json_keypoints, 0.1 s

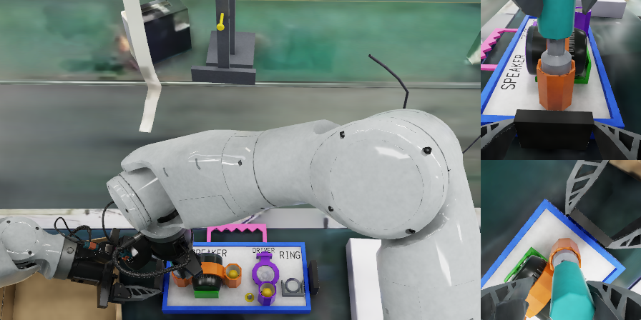R 304 106 119, -1 -3 -100, 78 63 -3, 43. L 304 165 40, 0 -87 -50, -100 0 0, 56. Camera 0 11 855, 58 -1 -81, 0 -100 1
{"right": {"points": [304.4, 110.1, 238.7, 279.1, 86.4, 119.5, 328.3, 126.0, 118.0]}, "left": {"points": [304.0, 269.3, 100.5, 266.1, 165.3, 40.5, 342.0, 165.4, 40.3]}}

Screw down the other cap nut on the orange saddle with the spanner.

{"right": {"points": [305.4, 110.3, 239.1, 290.2, 78.7, 120.0, 323.1, 133.3, 118.3]}, "left": {"points": [303.9, 269.3, 100.5, 286.8, 165.4, 40.5, 321.2, 165.5, 40.4]}}
